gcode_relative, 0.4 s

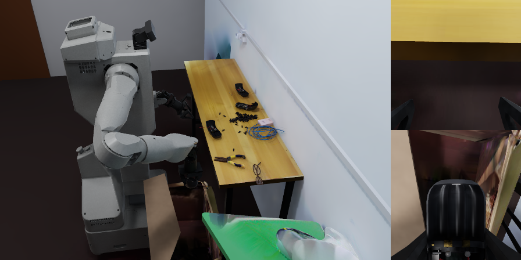R 279 -394 -36, -1 0 -100, 100 9 -1, 54. L 366 252 -55, 78 1 -62, 2 -100 0, 89. Camera 133 -1592 1090, 12 82 -56, 99 -14 0

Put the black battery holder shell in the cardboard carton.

T1 G91 G1 X0.3 Y-0.7 Z-0.9 A-0.2 B0.0 C-0.1 S79.6
